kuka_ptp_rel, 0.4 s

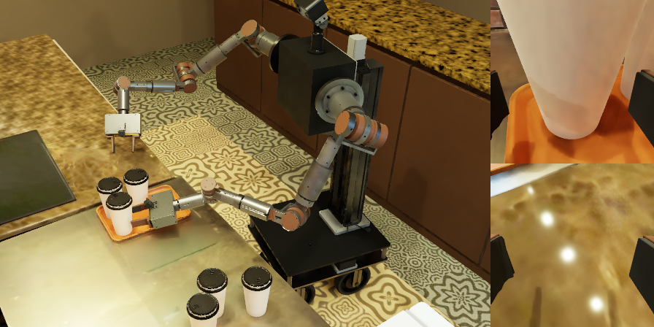R joints -42 68 88 -52 60 85 -69, 807 -233 94, 23 66 -71, 95 -32 1, 72. L joints -116 -84 128 -78 -135 -39 112, 852 168 63, 96 -20 -19, -21 -98 0, 71. Torso joints 465. Base. Camera 1060 1735 1338, -31 -77 -56, -93 37 0

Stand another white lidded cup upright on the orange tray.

R: GRIP(72.0)
L: PTP_REL {A1 1.28, A2 1.88, A3 1.12, A4 -5.84, A5 -2.73, A6 -3.50, A7 2.49}
L: GRIP(71.8)
